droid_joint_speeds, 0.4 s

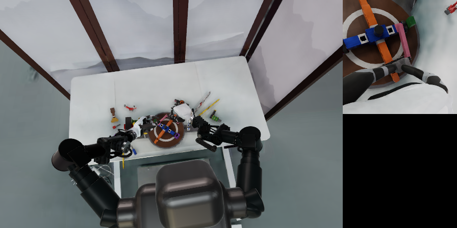R joints 67 -15 -8 75 -71 -23 -21, 472 -6 98, 2 54 -84, 86 42 29, 7, tips -28 136 181, -33 162 188, -34 130 137, -57 133 135, -75 133 133. L joints -100 39 39 -110 -44 16 -19, 409 70 220, 25 -97 6, 83 18 -52, 25, tips 47 129 181, 54 170 189, 48 129 136, 70 130 131, 89 132 128. Camera 40 19 1244, 36 -2 -93, -8 -100 -2

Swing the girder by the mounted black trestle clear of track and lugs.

[0.01, 0.07, 0.01, -0.08, 0.02, 0.02, 0.01, 0.94, 0.000, 0.000, 0.000, 0.000, 0.000, 0.000, 0.000, 0.000, 0.000, 0.000, 0.000, 0.000, 0.000, 0.000, 0.000, 0.00, 0.00, 0.00, 0.00, 0.00, 0.00, 0.00, 0.71, 0.000, 0.000, 0.000, 0.000, 0.000, 0.000, 0.000, 0.000, 0.000, 0.000, 0.000, 0.000, 0.000, 0.000, 0.000]
